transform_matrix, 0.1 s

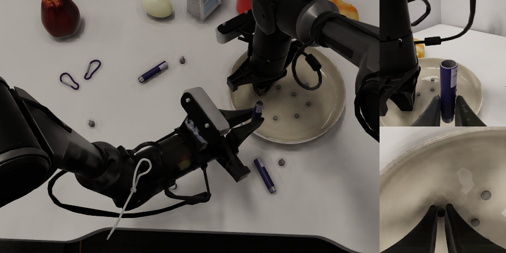R 389 -94 21, -2 0 -100, 57 -82 -1, 7. L 281 -70 106, 57 -78 -24, -81 -59 0, 11. Camera -9 -8 715, 41 5 -91, 7 -100 -2
right matrix: 0.820 0.572 -0.021 0.389 0.572 -0.821 -0.002 -0.094 -0.019 -0.010 -1.000 0.021; gripper: 0.007
left matrix: 0.141 -0.807 0.574 0.281 -0.193 -0.591 -0.783 -0.070 0.971 0.000 -0.240 0.106; gripper: 0.011

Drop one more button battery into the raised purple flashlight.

right matrix: 0.822 0.570 -0.005 0.368 0.570 -0.822 0.004 -0.096 -0.002 -0.006 -1.000 0.086; gripper: 0.000
left matrix: 0.141 -0.807 0.573 0.281 -0.193 -0.590 -0.784 -0.070 0.971 -0.001 -0.239 0.106; gripper: 0.000
